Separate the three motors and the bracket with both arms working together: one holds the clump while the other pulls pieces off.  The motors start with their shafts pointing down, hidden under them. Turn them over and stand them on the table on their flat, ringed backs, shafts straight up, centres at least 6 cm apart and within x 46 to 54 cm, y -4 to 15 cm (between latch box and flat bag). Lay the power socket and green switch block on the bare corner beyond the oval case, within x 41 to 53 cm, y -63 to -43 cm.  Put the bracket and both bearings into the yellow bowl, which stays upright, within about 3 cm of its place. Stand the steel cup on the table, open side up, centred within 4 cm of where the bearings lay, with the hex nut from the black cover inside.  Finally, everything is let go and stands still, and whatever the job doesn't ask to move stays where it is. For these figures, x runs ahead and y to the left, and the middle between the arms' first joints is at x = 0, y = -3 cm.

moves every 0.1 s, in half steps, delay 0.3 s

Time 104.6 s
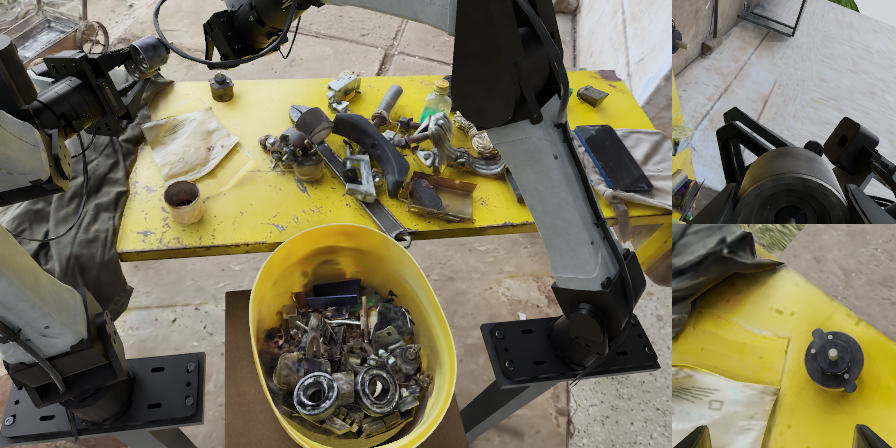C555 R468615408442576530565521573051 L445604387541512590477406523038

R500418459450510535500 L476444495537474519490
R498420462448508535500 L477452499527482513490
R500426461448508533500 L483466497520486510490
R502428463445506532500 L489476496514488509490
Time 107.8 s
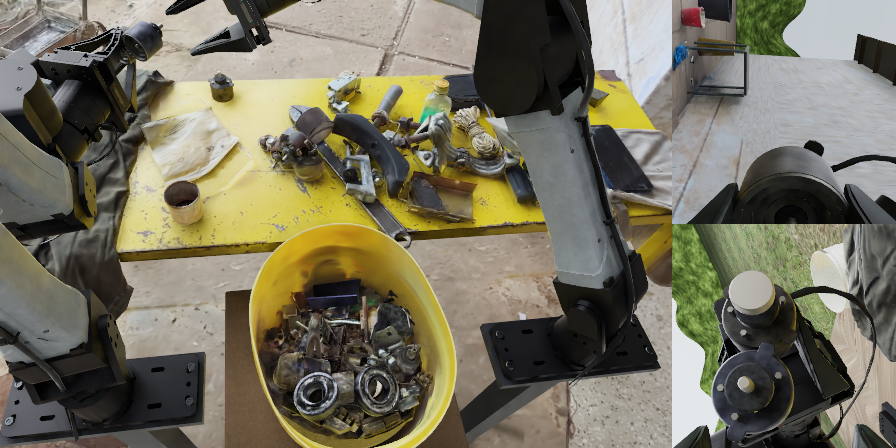C555 R461590386412534468541590483051 L443595386520494598491400495038

R500506500
R500510500
R500508502
R500508502
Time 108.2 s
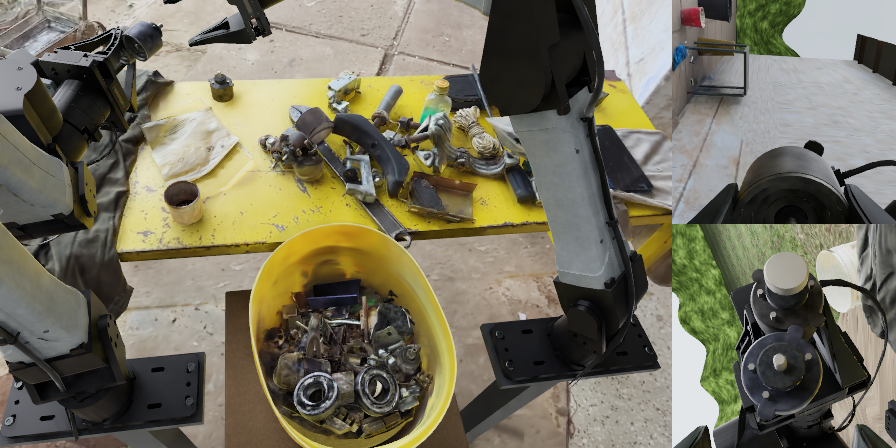C555 R462587386411533468539591485051 L443595386520493598491400495038

R500506502
R500506502
R500506502
R500506502
R500506502
R480508494502496498500
R467510487504492497500
R456512483504490499500
R465524487501492496500
R472540492496496493500
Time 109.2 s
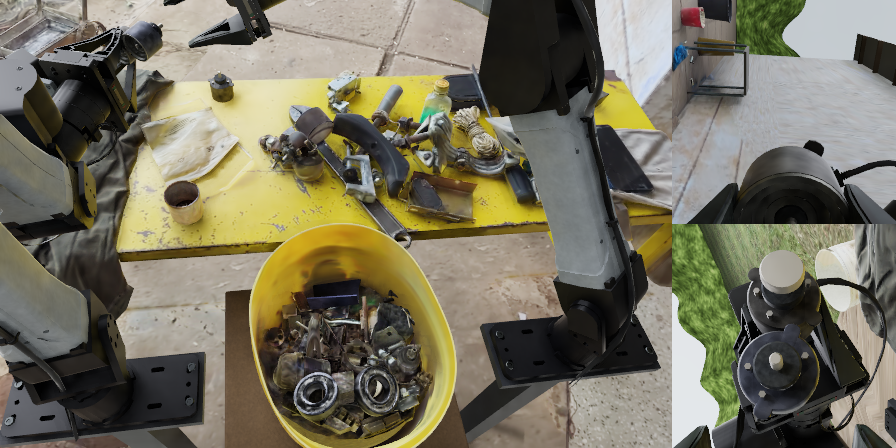C555 R462587386411533468539591485051 L443595386520493598491400495038

R478542501496500493500
R478538503497502495500
R476534501
R474532501
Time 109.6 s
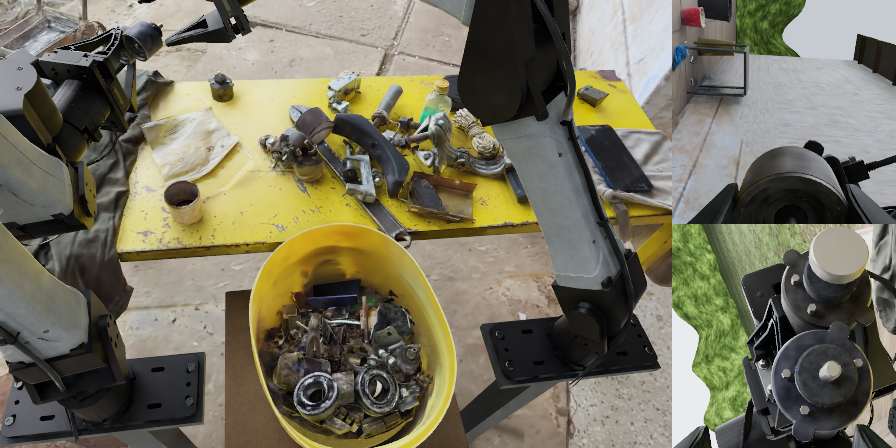C555 R456585382413533464538592489051 L443595386520493598491400495038

R472532504
R470532504
R473528506
R480524510
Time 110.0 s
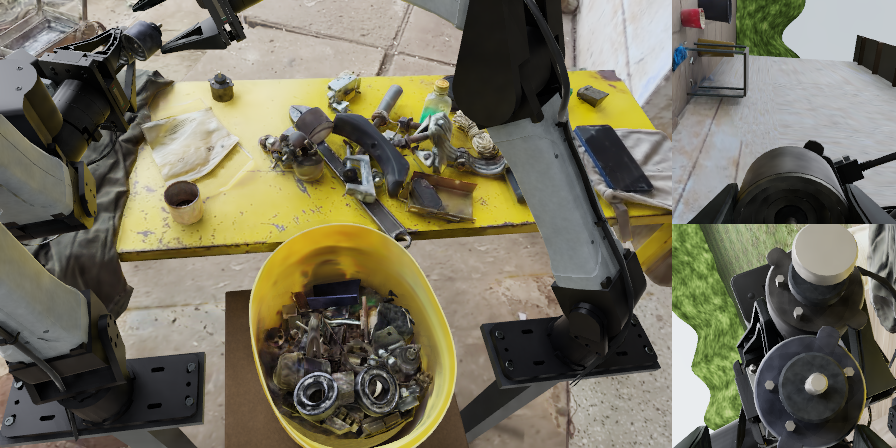C555 R454586381413533463540591489051 L443595386520493598491401495038

R486520513
R489518515
R489518515
R489518515
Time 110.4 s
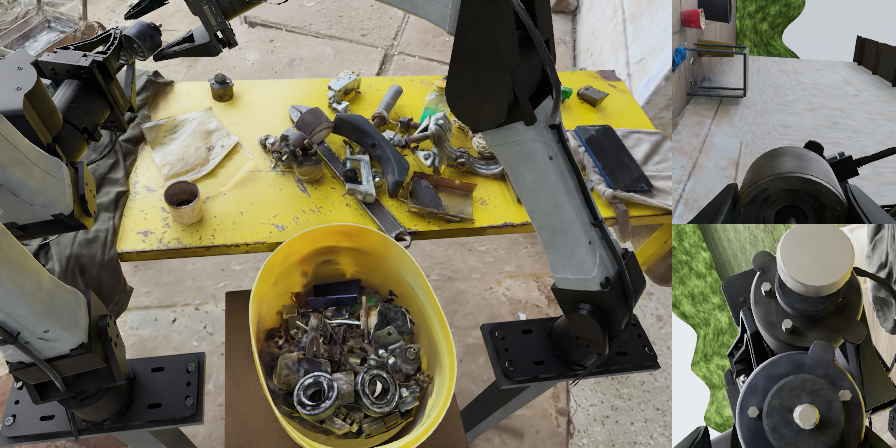C555 R452588379413534463540591488051 L442595386519493598491401495038

R490516512
R493512507
R496506503
hold
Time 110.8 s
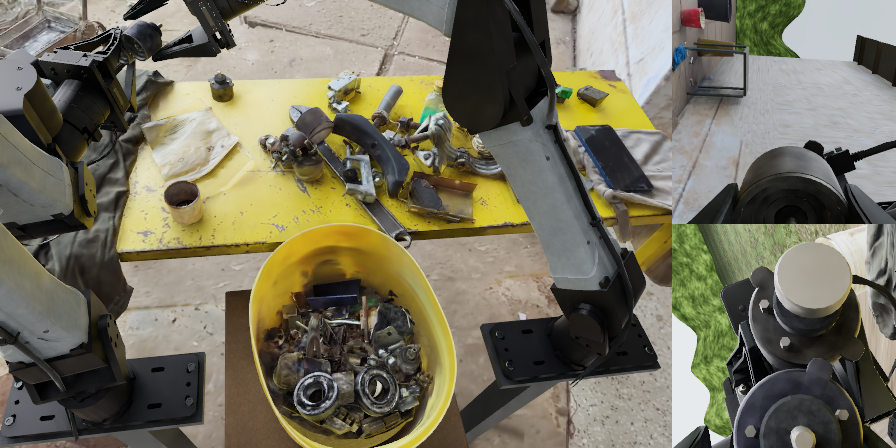C555 R451589380413534464540591488051 L443595386520493598491401495038

hold
hold
R502498498500500500460
R502498498500500500460
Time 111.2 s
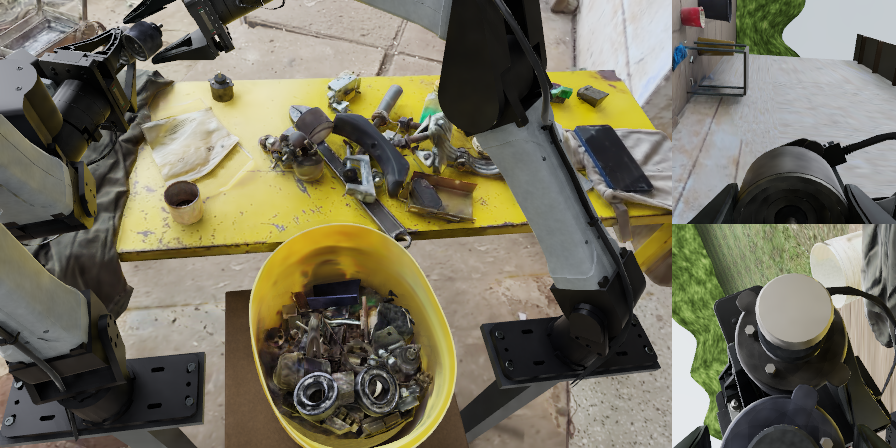C555 R450591381413534465540591488051 L443595386520493598491401495038

R500498498500500500463
R500498498500500500463
R502498498500500500463
R516490497
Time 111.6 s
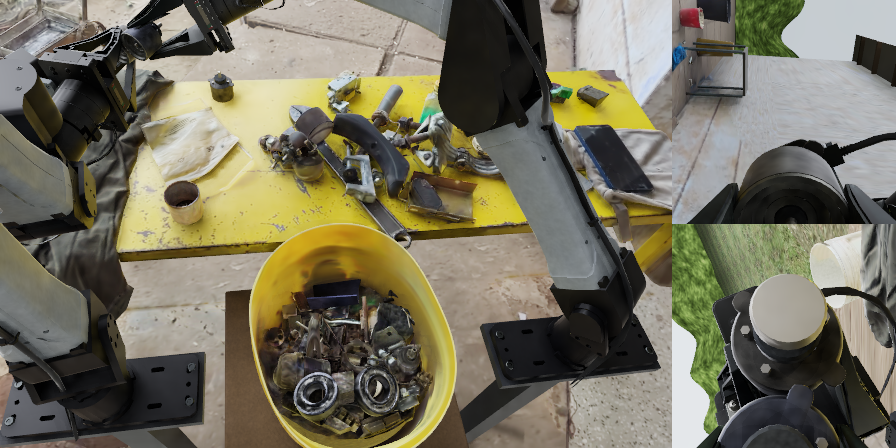C555 R450591381413534465541591488038 L443595386520493598491401495038

R532482495
R546474495
R558466496 L498496500
R564474501515496495490 L494496501
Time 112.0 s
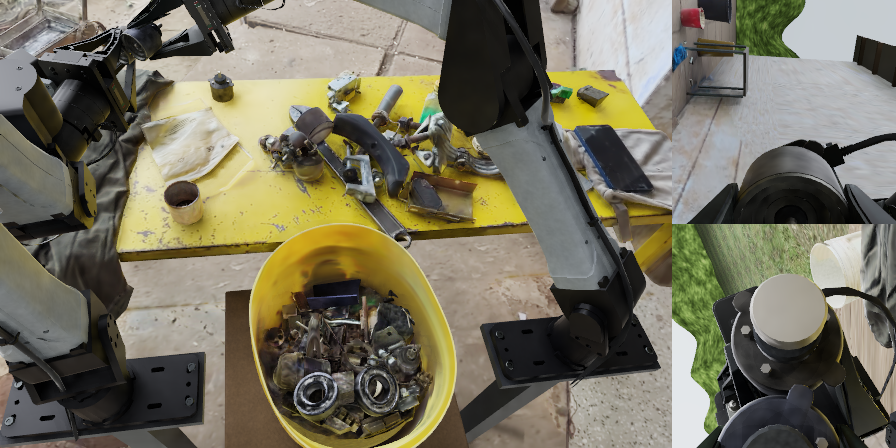C555 R450591381413534465541591487038 L443596386520494598491401495038

R568484512529494490490 L488498502
R572502530541496483490 L488500502
R569504539549496482490 L492502502
R566512542555494480490 L496502503
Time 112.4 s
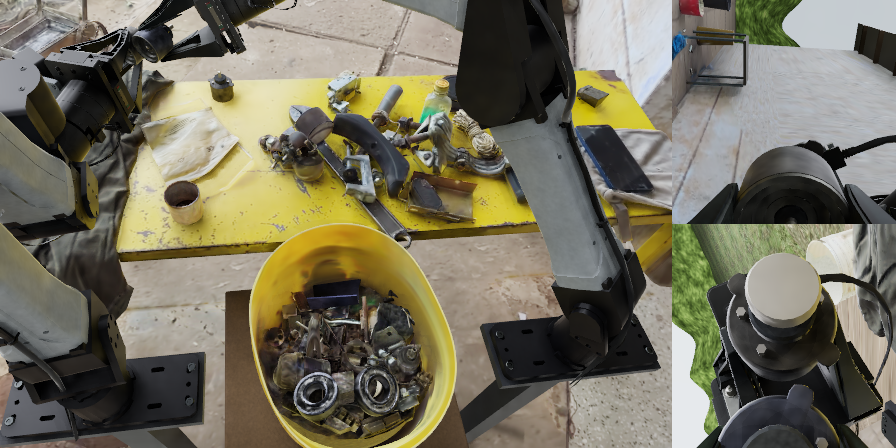C555 R455591380414537465543590488038 L445595385523493597491401495038

R565526540554494476490
R566538542554494475490
R567540545554496473490
R569536547554496473490
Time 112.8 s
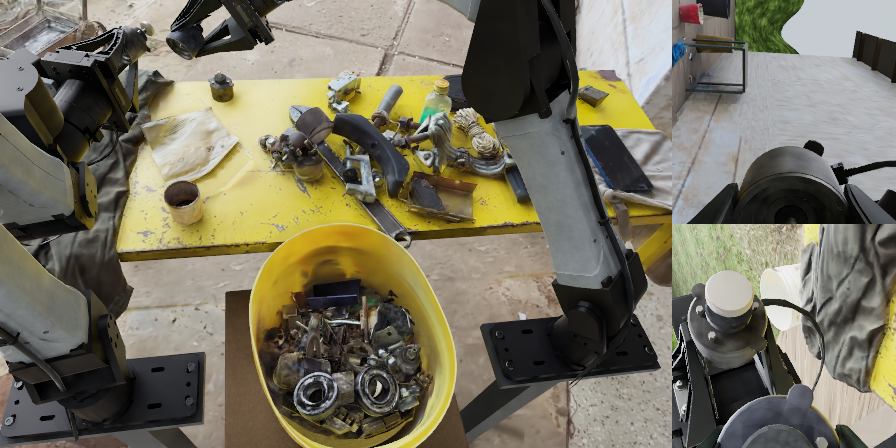C555 R463594386418551474551586508038 L443595386521493598491401495038

R571530547556496472490
R571516547558496476490
R567500549561496479490
R562488554564494483490
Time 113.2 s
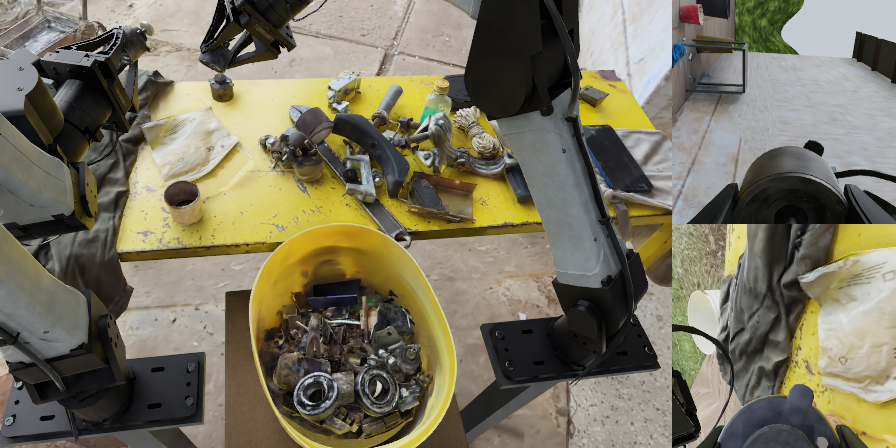C555 R469603392425565484560575526038 L443595386521493598491401495038

R558486562566494482490
R555492566566496482490
R551498567563496481490
R531508571563496481490
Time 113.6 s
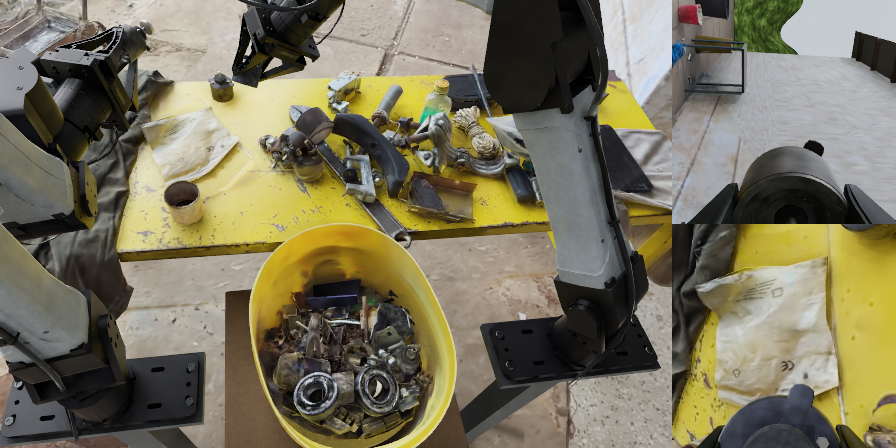C555 R478613396437578498570557543038 L443595386521493598491401494038

R514514577566496482490
R492518577562498485490
R479526574556498484490
R466534562548498486490
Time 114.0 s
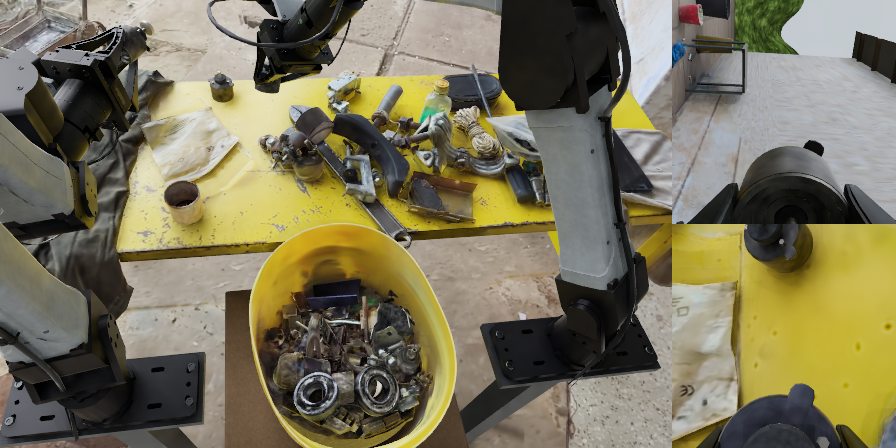C555 R485620403447583517574536558038 L443595386521493598491401495038

R474532544534498489490
R485528536525500493490
R493514534520502498490
R496514531516502499490
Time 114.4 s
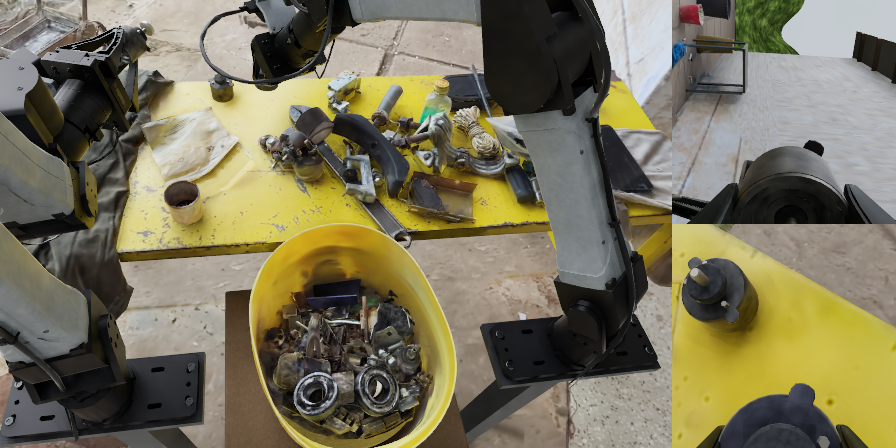C555 R483628412454580538574512566038 L443595386521493598491401495038

R497524523512500498490
R499530515509500496490
R500526512507500496490
R500522510508500498490
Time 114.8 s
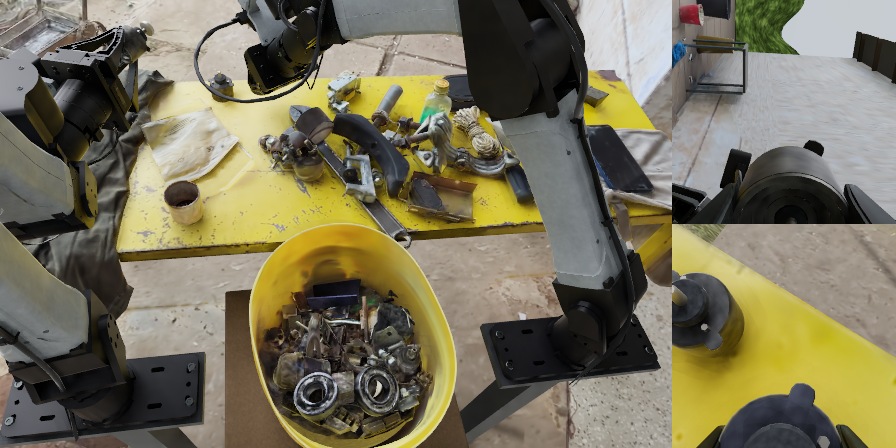C555 R481631416455578544574506567038 L443595386521493598491401495038

R500520508506500499490
R502522508506500499490
R502524508505500497490
R501518506
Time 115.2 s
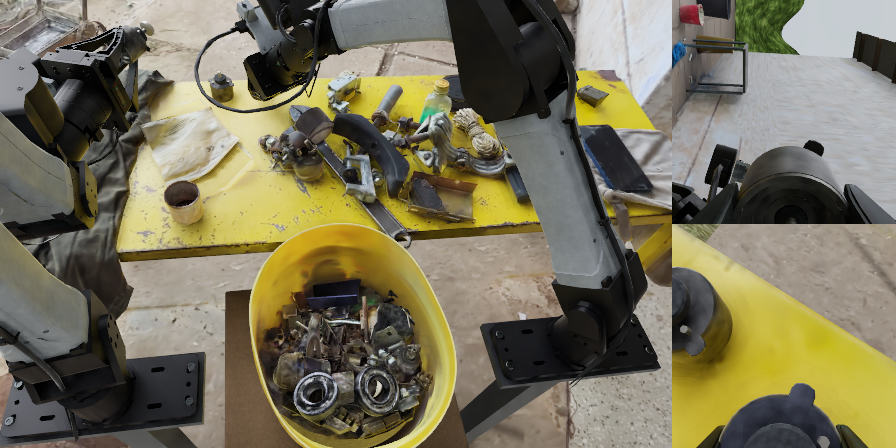C555 R480635417455577545574503567038 L443595386521493598491401495038

R503514505
R503506504
R503504505
R505506503
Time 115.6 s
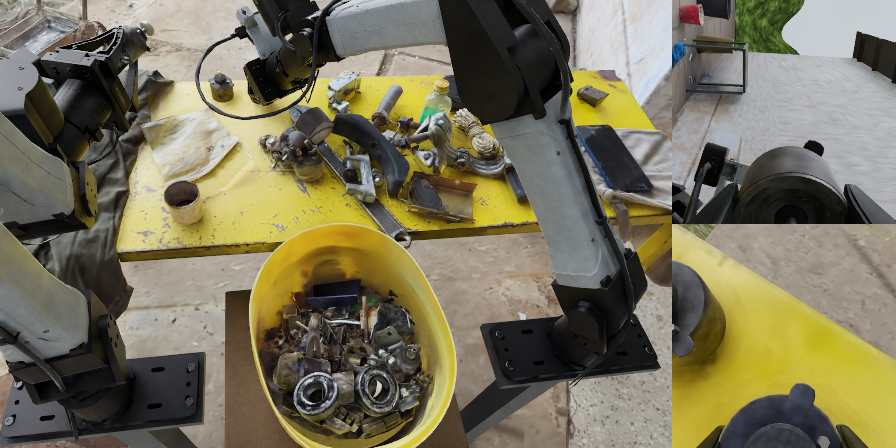C555 R480637417456577546574502567038 L443595386521493598491401495038

R505506503
R505506503
R502504502
hold
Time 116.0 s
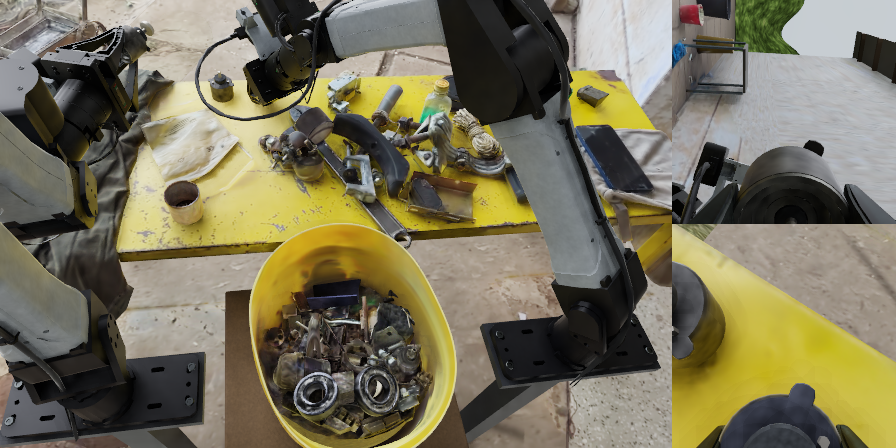C555 R480637418456576547574502567038 L443595386521493598491401495038

hold
hold
hold
R502502500500500500515
